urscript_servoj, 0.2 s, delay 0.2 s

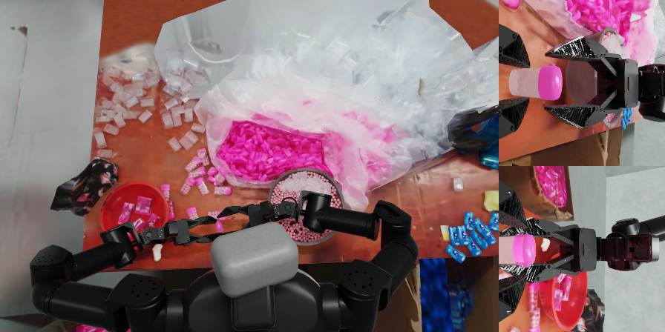R joints -47 -45 95 -103 -38 -14 26, 246 102 148, -13 96 -26, 99 13 -1, 55. L joints -45 76 -104 -106 35 -30 -19, 242 112 111, 13 -92 -38, -99 -14 0, 34. Camera 76 1 1373, 30 -1 -95, -4 -100 0
servoj([-0.8278, -0.7810, 1.6624, -1.7946, -0.6668, -0.2441, 0.4486]) # right
rq_move(104) # right
servoj([-0.7843, 1.3178, -1.8198, -1.8528, 0.6093, -0.5276, -0.3304]) # left
rq_move(162) # left

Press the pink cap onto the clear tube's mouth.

servoj([-0.8317, -0.7989, 1.6608, -1.8086, -0.6711, -0.2459, 0.4556]) # right
rq_move(100) # right
servoj([-0.7843, 1.3178, -1.8194, -1.8528, 0.6093, -0.5229, -0.3307]) # left
rq_move(255) # left
